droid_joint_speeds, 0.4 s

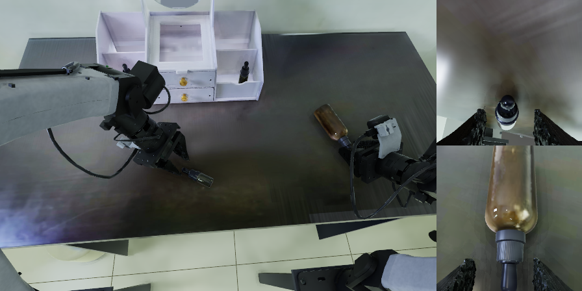R joints -39 88 26 3 -43 -47, 288 -369 31, 71 28 -65, 35 -94 -2, 45. L joints -26 115 73 -49 34 -86, 271 42 34, -27 -50 -83, 87 -49 2, 38. Camera 54 -1 567, 44 -8 -90, -8 -100 5

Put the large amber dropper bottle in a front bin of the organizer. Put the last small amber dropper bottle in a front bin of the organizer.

[-0.01, 0.00, 0.01, -0.02, -0.01, -0.02, 0.51, 0.00, -0.01, 0.00, 0.00, 0.00, 0.00, 0.58]
